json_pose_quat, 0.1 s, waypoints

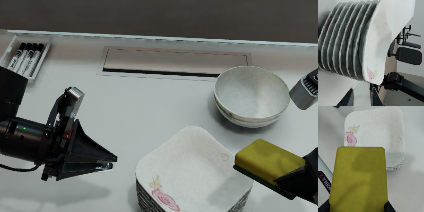R 207 -167 255, 25 56 -79, 71 -66 -25, 47. L 276 78 147, 4 -92 -39, 0 -39 92, 19. Camera -25 -28 609, 67 5 -74, 8 -100 0
{"right": {"position": [0.207, -0.167, 0.255], "rotation": [0.230, -0.882, -0.341, -0.231], "gripper": 0.047}, "left": {"position": [0.276, 0.078, 0.147], "rotation": [0.552, 0.833, 0.011, 0.019], "gripper": 0.019}}

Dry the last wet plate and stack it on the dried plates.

{"right": {"position": [0.208, -0.168, 0.255], "rotation": [0.232, -0.883, -0.338, -0.229], "gripper": 0.002}, "left": {"position": [0.272, 0.078, 0.145], "rotation": [0.549, 0.836, 0.011, 0.011], "gripper": 0.018}}
